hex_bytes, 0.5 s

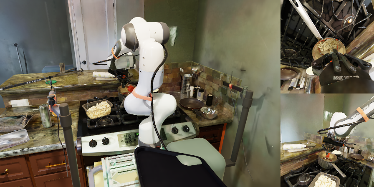R -127 466 1336, -3 96 28, -79 -20 59, 3. Camera 653, 0 37 93, 100 0 0

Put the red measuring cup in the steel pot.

83E7C6915800800800FFF
